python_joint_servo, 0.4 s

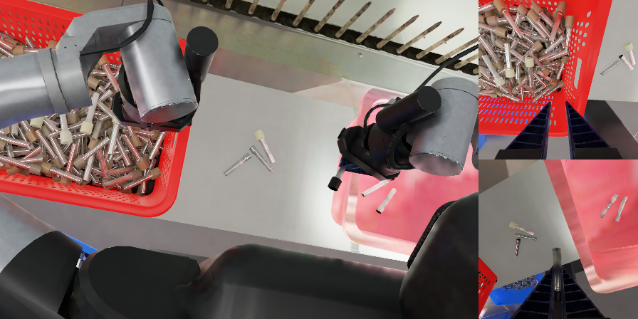R joints -58 -54 56 -122 -71 93 9, 268 -141 220, 0 0 -100, -38 -92 0, 12. L joints -41 73 -42 -129 74 90 22, 262 239 235, 1 0 -100, 8 -100 0, 25. Camera 98 208 966, 18 -18 -97, 16 -96 21
right.servo_j([-1.015, -0.940, 0.984, -2.130, -1.238, 1.618, 0.163])
right.gripper.move(0.012)
left.servo_j([-0.712, 1.267, -0.731, -2.248, 1.286, 1.563, 0.386])
left.gripper.move(0.025)

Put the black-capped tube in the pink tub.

right.servo_j([-0.822, -1.293, 0.918, -2.150, -1.300, 1.419, -0.321])
right.gripper.move(0.000)
left.servo_j([-0.899, 0.870, -0.864, -2.083, 1.136, 1.681, 0.024])
left.gripper.move(0.024)
